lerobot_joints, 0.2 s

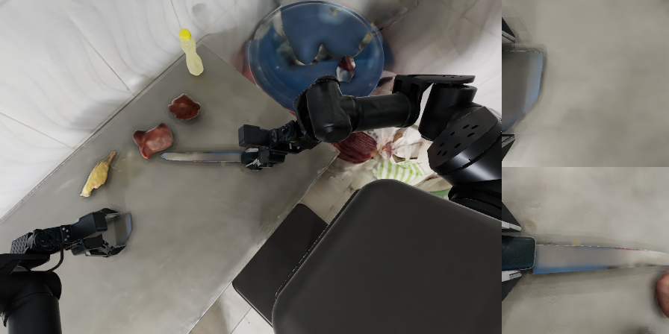R joints -4 -49 30 -131 -54 66 -13, 339 -139 17, 40 38 -83, 69 -72 0, 41. L joints -58 40 -77 -47 5 -29 -76, 479 269 4, -21 -39 -90, -88 48 0, 86. Camera 192 28 763, 17 -19 -97, -75 -67 0
{"right_j1.pos": -4.3, "right_j2.pos": -48.8, "right_j3.pos": 30.4, "right_j4.pos": -131.0, "right_j5.pos": -53.9, "right_j6.pos": 65.6, "right_j7.pos": -13.0, "right_grip.pos": 38, "left_j1.pos": -58.0, "left_j2.pos": 39.7, "left_j3.pos": -77.0, "left_j4.pos": -46.8, "left_j5.pos": 4.5, "left_j6.pos": -28.6, "left_j7.pos": -76.3, "left_grip.pos": 81}

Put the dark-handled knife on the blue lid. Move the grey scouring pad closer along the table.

{"right_j1.pos": -4.4, "right_j2.pos": -48.6, "right_j3.pos": 30.1, "right_j4.pos": -131.3, "right_j5.pos": -54.3, "right_j6.pos": 65.9, "right_j7.pos": -13.4, "right_grip.pos": 19, "left_j1.pos": -58.0, "left_j2.pos": 39.8, "left_j3.pos": -77.0, "left_j4.pos": -46.8, "left_j5.pos": 4.5, "left_j6.pos": -28.6, "left_j7.pos": -76.2, "left_grip.pos": 67}
